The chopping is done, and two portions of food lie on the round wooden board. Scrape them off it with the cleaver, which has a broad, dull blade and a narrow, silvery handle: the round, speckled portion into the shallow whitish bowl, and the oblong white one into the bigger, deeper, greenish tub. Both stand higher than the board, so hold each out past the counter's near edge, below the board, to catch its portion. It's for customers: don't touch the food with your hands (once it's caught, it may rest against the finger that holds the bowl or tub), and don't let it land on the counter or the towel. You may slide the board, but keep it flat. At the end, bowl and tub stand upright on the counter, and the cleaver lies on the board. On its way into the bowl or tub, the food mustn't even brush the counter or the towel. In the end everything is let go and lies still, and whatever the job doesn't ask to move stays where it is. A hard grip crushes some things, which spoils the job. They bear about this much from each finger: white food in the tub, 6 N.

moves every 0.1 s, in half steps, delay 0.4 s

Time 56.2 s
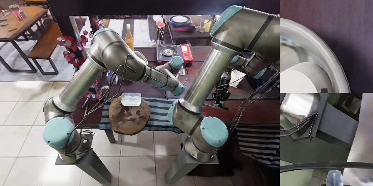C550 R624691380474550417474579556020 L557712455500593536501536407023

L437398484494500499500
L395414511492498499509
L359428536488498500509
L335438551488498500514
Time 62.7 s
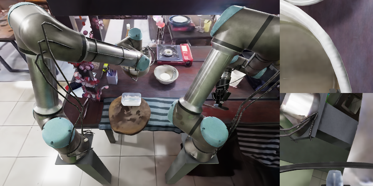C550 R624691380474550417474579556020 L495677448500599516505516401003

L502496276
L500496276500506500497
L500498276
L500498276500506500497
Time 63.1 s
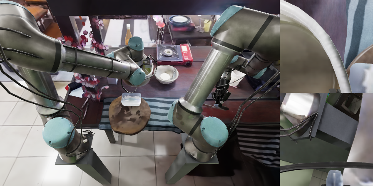C550 R624691380474550417474579556020 L496676422500599516503516401003

L500498276
L500498276500506500497
L498498276
L496500277500506500497
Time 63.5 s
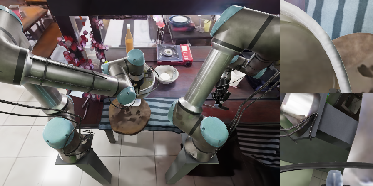C550 R624691380474550417474579556020 L497675395500599517500517401003

L494502277
L490502278502506500497
L486504278
L481504277502506500497
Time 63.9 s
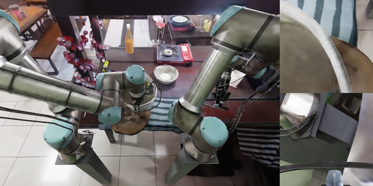C550 R624691380474550417474579556020 L498675367501599516498516401003

L480506277
R487500506 L476506277500506500497
R473498511 L476508277
R439496526500496500490 L474510280500506500497
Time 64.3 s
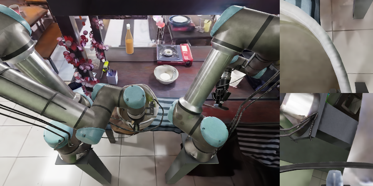C550 R624691380474550417474579556020 L497675340501599517496517401003

R406492540500492500490 L476510281
R378488554500490500490 L474530300500506500497
R357486563500488500490 L475548318
R345484568498486500490 L473584354
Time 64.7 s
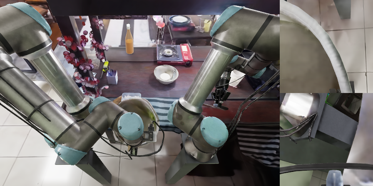C550 R623691381474550417474579556020 L495676314502599517494517402003

R340484571498486500490 L473614386
R338484571498486500490 L472652425
R336484571498486500490 L470682455
R336484571498486500490 L469700478
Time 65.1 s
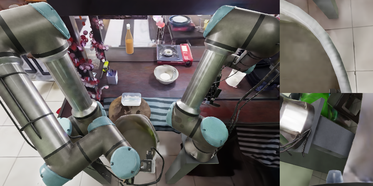C550 R609690387478550416472579555020 L493679289502599517492517402003

R334484572498486500490 L469712492
R334484572498486500490 L468718500
R334484572498486500490 L468720502
R334484572498484500490 L472690518
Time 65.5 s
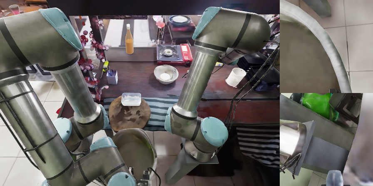C550 R590688395483549415468579552020 L490696278502599516491517402003

R334484572498484500490 L476660531
R334484572498484500490 L483608555
R334484572498486500490 L487564574
R337486569498486500490 L493532586
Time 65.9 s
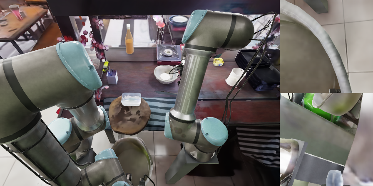C550 R571686404488549414465580550020 L486722277502599516491517402003

R339486567498486500490 L496512591
R366488555498488500490 L498504579
R391490544500492500490 L498500565
R427494529 L500500544
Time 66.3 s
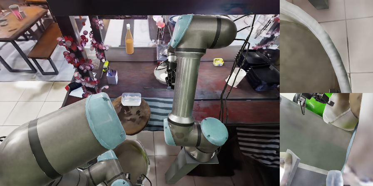C550 R551684413493548413462580547020 L484737282502599516491516402003

R456496518 L500500528
R475498509 L500500516
R489498505 L499500508
R494498503 L499500504
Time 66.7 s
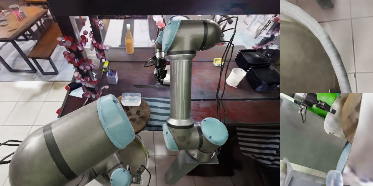C550 R535683420498547412460580544020 L484738291502599516491516402003

L500500502
L500500502
R504500498
R504502498
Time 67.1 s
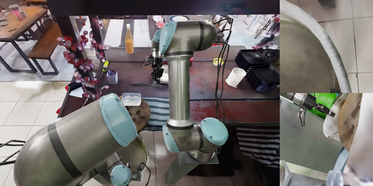C550 R531682422498548412459580544020 L484738294502599516491516402003

R504502498
R504500498
hold
hold
hold
